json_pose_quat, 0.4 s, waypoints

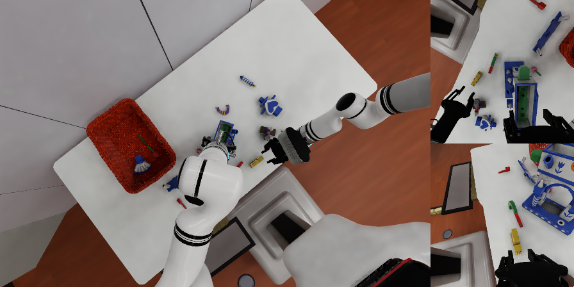R 288 -85 64, 2 52 -86, 98 -17 -8, 33. L 420 34 201, 15 -21 -97, 82 57 0, 61. Camera 381 80 825, 8 -6 -100, -61 -79 0
{"right": {"position": [0.288, -0.085, 0.064], "rotation": [0.200, -0.745, -0.611, -0.180], "gripper": 0.033}, "left": {"position": [0.420, 0.034, 0.201], "rotation": [0.116, 0.462, 0.877, -0.061], "gripper": 0.061}}

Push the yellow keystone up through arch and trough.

{"right": {"position": [0.290, -0.092, 0.048], "rotation": [0.180, -0.697, -0.669, -0.184], "gripper": 0.032}, "left": {"rotation": [0.117, 0.462, 0.877, -0.061], "gripper": 0.062}}
